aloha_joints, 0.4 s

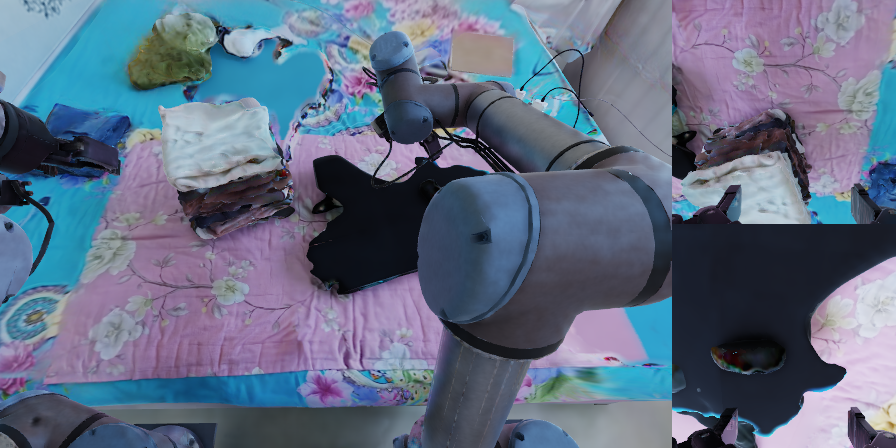R joints 94 -68 89 -120 -115 71, 657 -237 209, 17 -42 -89, 93 38 -1, 88. L joints 72 -127 113 -103 -82 -15, 375 362 429, 48 -1 -88, 1 100 -1, 88. Camera -5 -3 828, 57 -2 -82, -1 -100 1
[1.253, -2.209, 1.967, -1.805, -1.430, -0.269, 1.00, 1.648, -1.181, 1.555, -2.093, -2.013, 1.236, 1.00]

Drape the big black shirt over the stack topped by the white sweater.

[1.253, -2.209, 1.967, -1.805, -1.430, -0.269, 1.00, 1.673, -1.067, 1.525, -2.141, -2.052, 1.351, 1.00]
